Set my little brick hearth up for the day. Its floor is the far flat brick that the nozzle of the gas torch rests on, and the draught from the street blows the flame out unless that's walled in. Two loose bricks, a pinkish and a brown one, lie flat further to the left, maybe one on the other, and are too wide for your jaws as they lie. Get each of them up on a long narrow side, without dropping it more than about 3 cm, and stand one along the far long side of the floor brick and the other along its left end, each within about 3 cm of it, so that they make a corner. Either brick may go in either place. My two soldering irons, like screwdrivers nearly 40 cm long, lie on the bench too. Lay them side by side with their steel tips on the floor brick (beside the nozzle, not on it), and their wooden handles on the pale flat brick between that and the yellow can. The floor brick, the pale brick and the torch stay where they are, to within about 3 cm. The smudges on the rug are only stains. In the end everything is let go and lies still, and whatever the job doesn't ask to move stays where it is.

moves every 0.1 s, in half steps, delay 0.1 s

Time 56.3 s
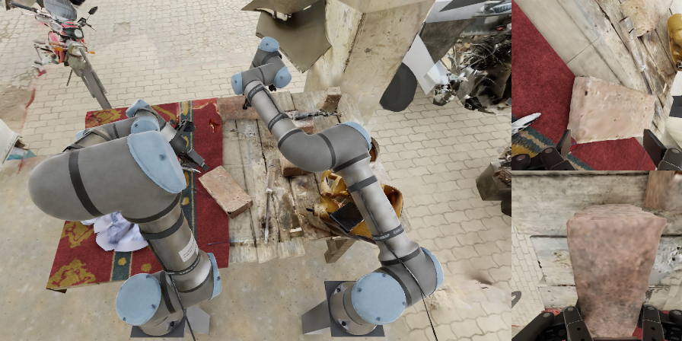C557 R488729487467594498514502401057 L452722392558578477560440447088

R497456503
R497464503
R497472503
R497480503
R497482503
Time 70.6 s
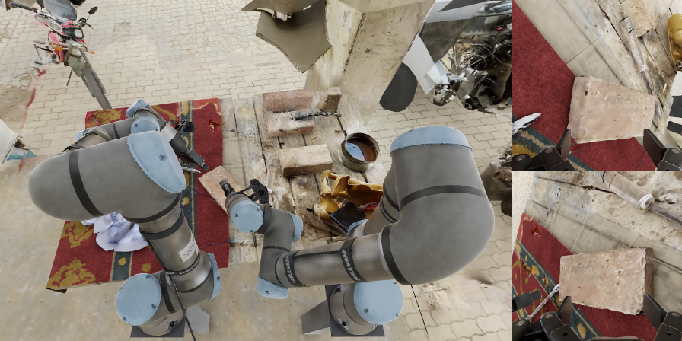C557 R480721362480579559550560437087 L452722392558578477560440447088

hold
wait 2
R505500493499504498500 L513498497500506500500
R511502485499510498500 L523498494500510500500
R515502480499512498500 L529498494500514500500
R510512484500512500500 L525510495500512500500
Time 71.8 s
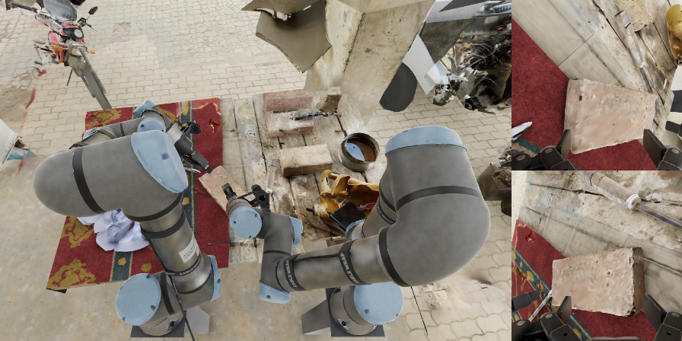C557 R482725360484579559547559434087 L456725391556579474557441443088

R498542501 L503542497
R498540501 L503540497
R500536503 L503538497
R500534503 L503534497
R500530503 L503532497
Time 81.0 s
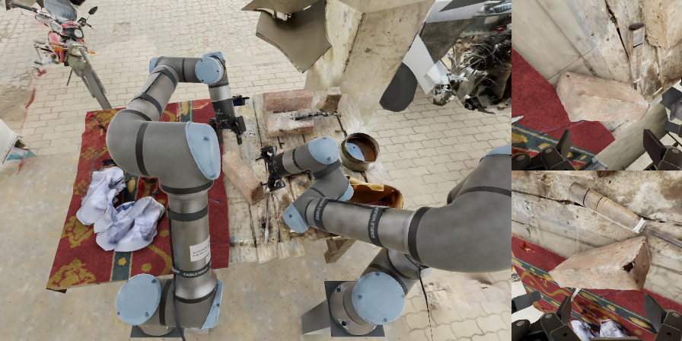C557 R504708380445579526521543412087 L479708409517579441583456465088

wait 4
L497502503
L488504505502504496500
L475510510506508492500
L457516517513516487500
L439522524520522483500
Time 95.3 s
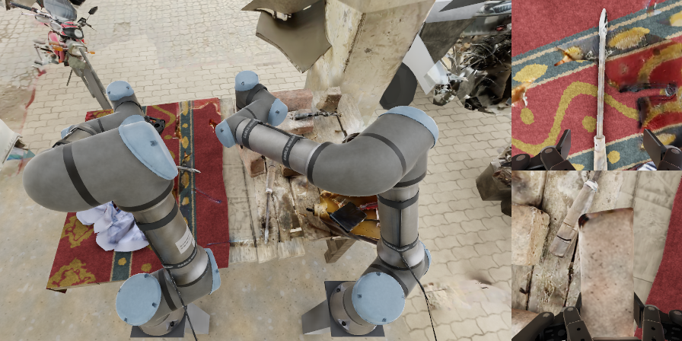C557 R495720421501600499406500465057 L397724414500600500481500402088

R506498545501512502490
R505498547501512502490
R505498550501514502490
R506498552501514502490
R506498552501514502490
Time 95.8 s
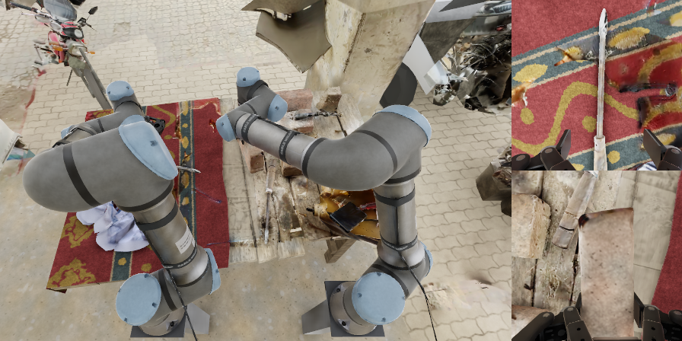C557 R496721427501600499404500471057 L397724414500600500481500402088

R508498553501514502490
R506496545501512502490
R506494545501512502490
R506494545501512502490
R505494547503512500490
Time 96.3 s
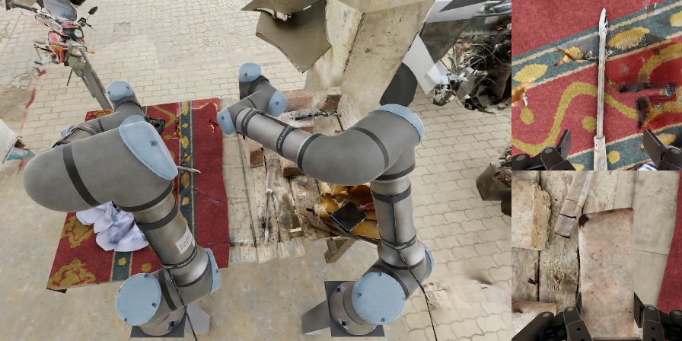C557 R498722433501600499403500478057 L397724414500600500481500402088

R505494550503512500490
R506494552503514500490
R508494553501514502490
R508494553501514502490
R506492545503512503490
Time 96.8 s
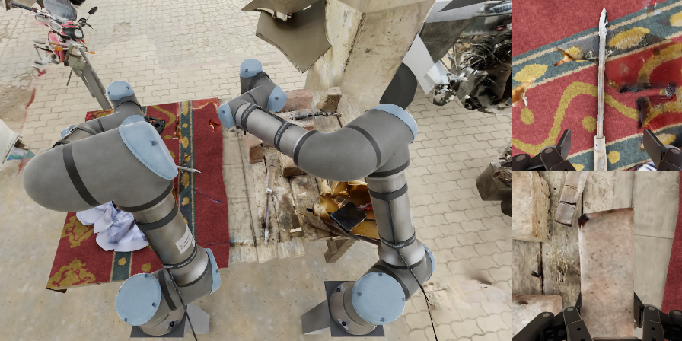C557 R499723440501600499401501484057 L397724414500600500481500402088

R506492545503508503490
R506492545
R505492547
R506492552
R506492552
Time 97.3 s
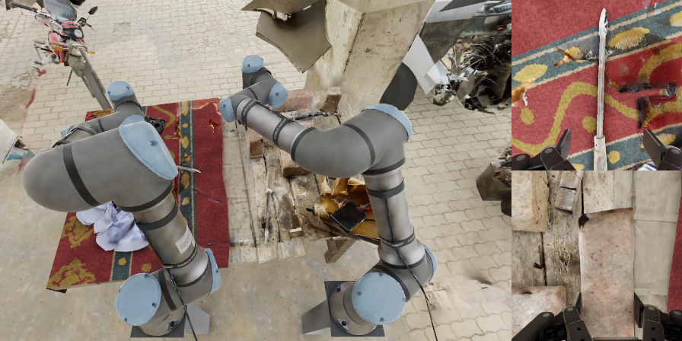C557 R500723447500600499401500487057 L397724414500600500481500402088

R508492553
R508494553
R506492545
R506492545
R506492545
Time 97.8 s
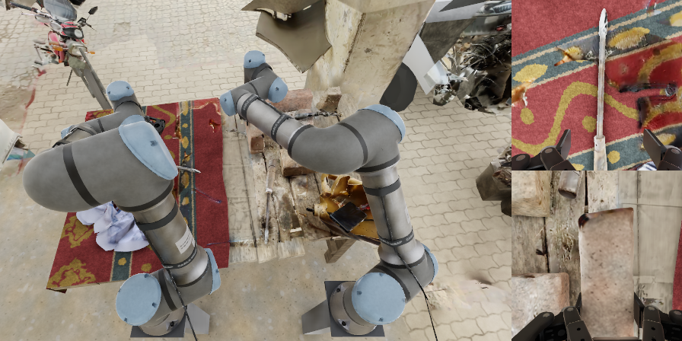C557 R501724453500600499401500487057 L397724414500600500481500402088

R505490547
R508490550
R506490552
R508490553
R508490553
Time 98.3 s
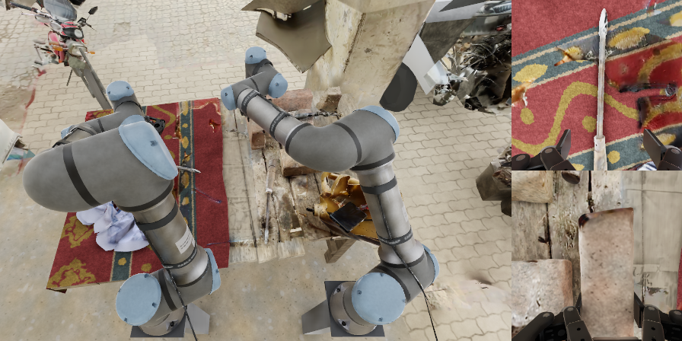C557 R502725460500600499401500487057 L397724414500600500481500402088

R506490545
R507496541
R509500539
R509502536
R509504529
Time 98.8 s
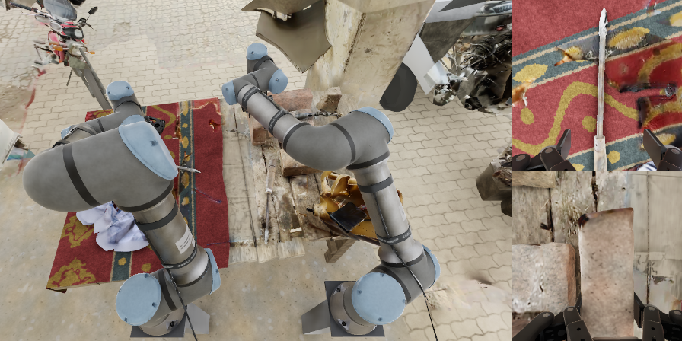C557 R503726466500600499401500487057 L397724414500600500481500402088

R508504522
R506504513
R503502510
R501498507501500502515
R499494506501500502515
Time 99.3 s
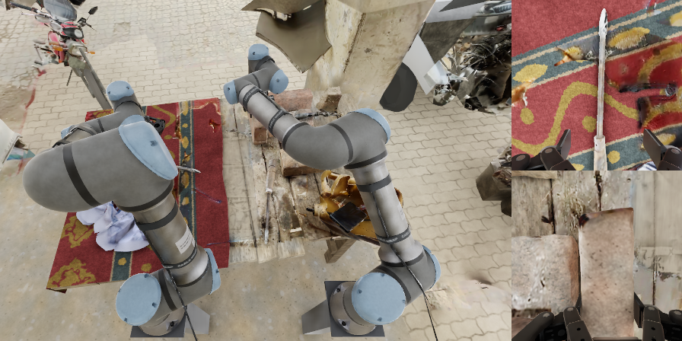C557 R505728468500600499401500487057 L397724414500600500481500402088

R499492506501500502515
R499490506503500500515
R501490504503500500511
R501494502
R501494502
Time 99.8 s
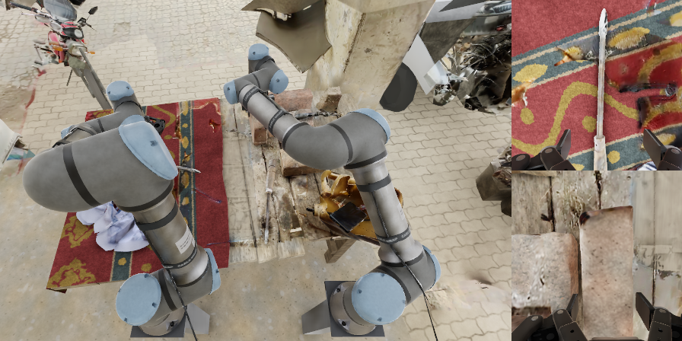C557 R504727469500600500401500487072 L397724414500600500481500402088

hold
hold
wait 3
R500490500
R500478500
R500466500
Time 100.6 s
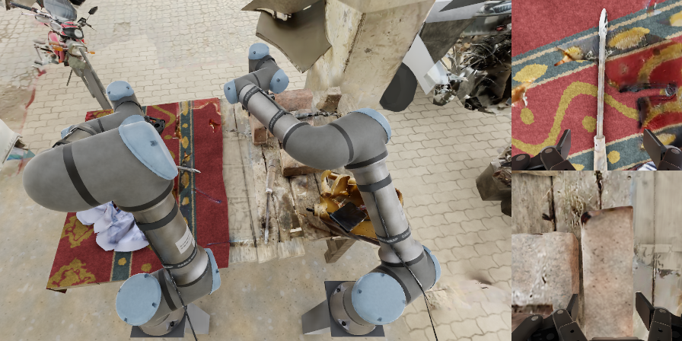C557 R505727469500600500401500487072 L397724414500600500481500402088

R498454501
R498450501
R498448501500500500515
R500448500500500500515
R500448500500500500515
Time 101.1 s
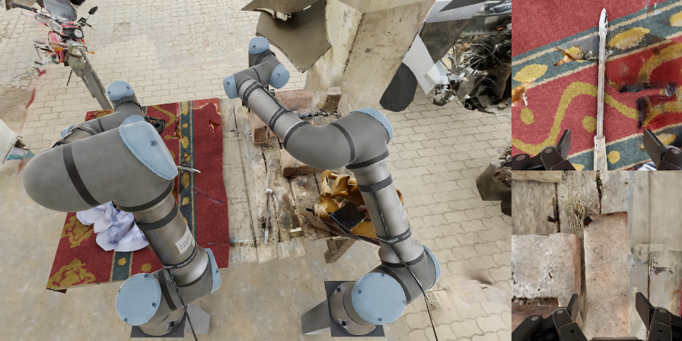C557 R505720469500600500401500487072 L397724414500600500481500402088

R500448500500500500515
R500448500
R500456500
R500468500
R498480501
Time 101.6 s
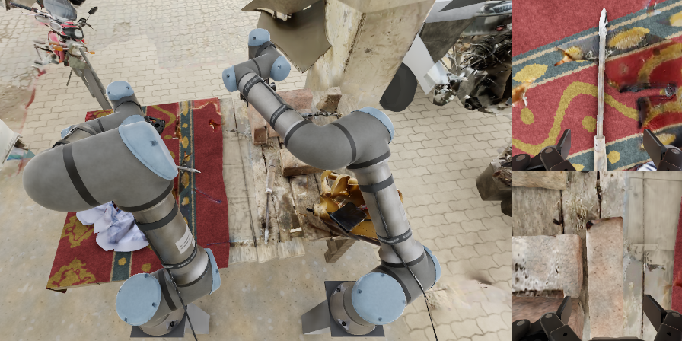C557 R505713469500600500401500487087 L397724414500600500481500402088

R498488501
R498494501
hold
hold
hold
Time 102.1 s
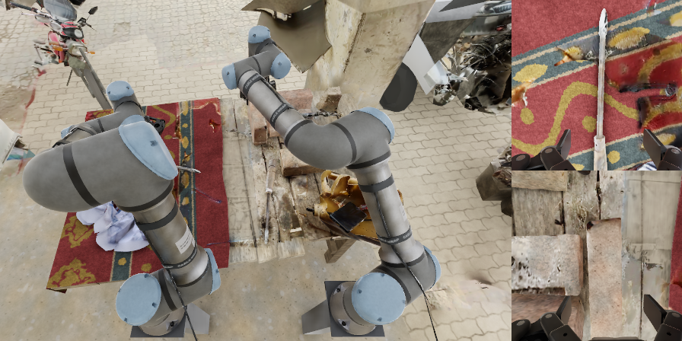C557 R504711469500600500401500487087 L397724414500600500481500402088

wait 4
R520492499498504501500
R575464493498510501500
R655426481500522500500
R749382456500534500500
R720394459500530500500
R779374426500538500500
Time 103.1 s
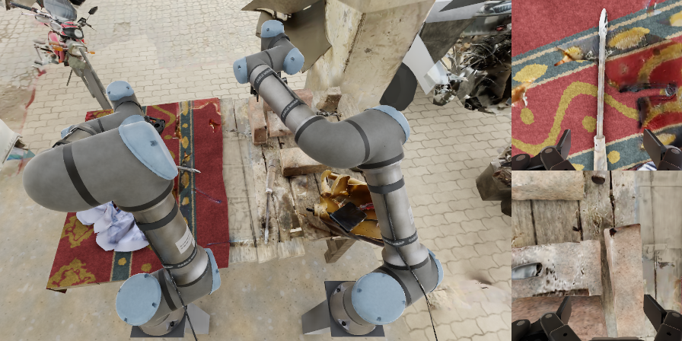C557 R524702466500600500400500497087 L397724414500600500481500402088

R712404437500530500500
R767388394500538500500
R705416412500530500500
R758402363500540500500
R697426390500530500500
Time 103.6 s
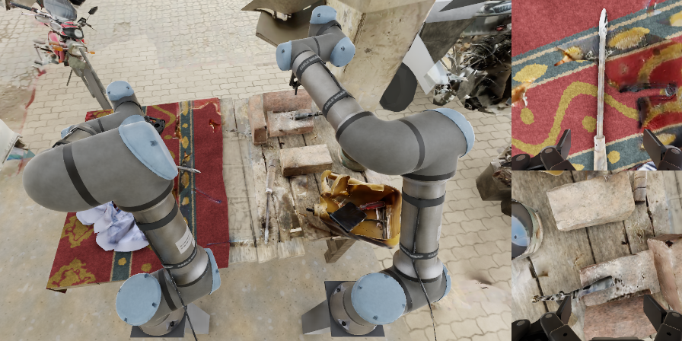C557 R559687455500600500401500514087 L397724414500600500481500402088

R737418341500538500500
R678440374500530500500
R704438332500536500500
R651456368500528500500
R662458341500532500500
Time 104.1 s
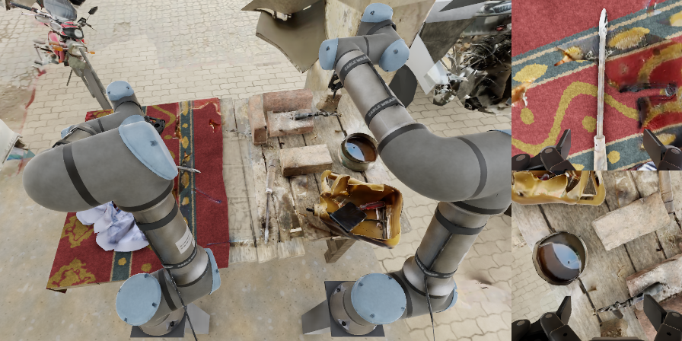C557 R590677434500600500405500531087 L397724414500600500481500402088

R649464338500530500500
R628472356500526500500
R590482392500520500500
R555490431500512500500
R529494463500506500500
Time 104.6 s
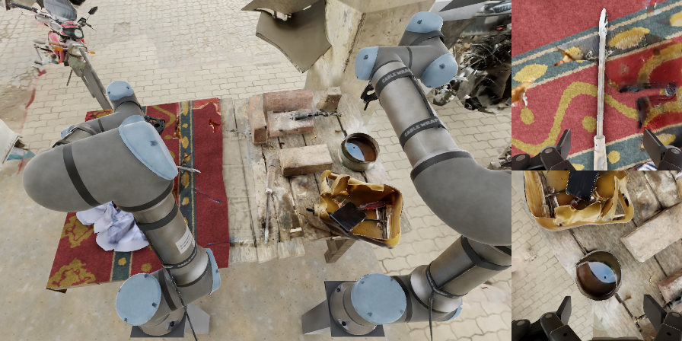C557 R608672414500600499410500544087 L397724414500600500481500402088

R515498480
R507498489
R505498493
R502498496
hold
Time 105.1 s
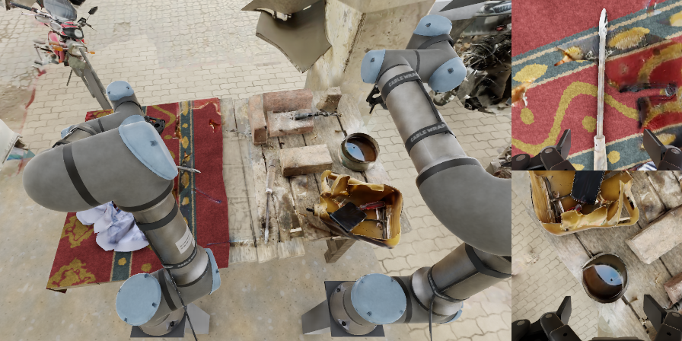C557 R610672412500600499411500545087 L397724414500600500481500402088

hold
hold
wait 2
L498512501500502500460
L500524503500502500460
L501536504500502500460
